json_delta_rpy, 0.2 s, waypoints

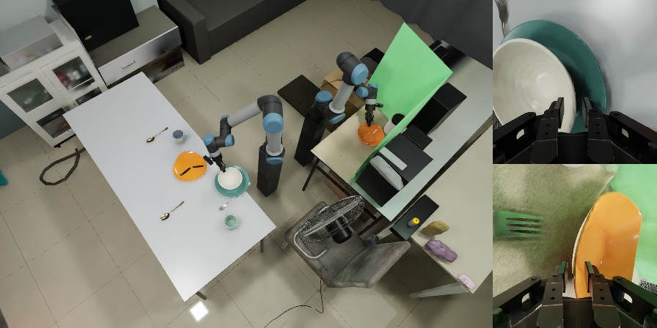R -332 -446 52, -54 45 -71, -54 45 71, 22. L 74 663 86, -41 0 -91, 91 0 -41, 24. Camera -797 1162 2086, 35 -29 -89, -64 -77 -1

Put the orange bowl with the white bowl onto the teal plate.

{"right": {"position": {"x": 0.1, "y": 0.2, "z": -0.3}, "rotation": {"roll": 0.0, "pitch": 0.0, "yaw": 0.1}}, "left": {"position": {"x": -2.1, "y": -0.2, "z": -2.9}, "rotation": {"roll": 0.0, "pitch": 0.0, "yaw": 0.4}}}
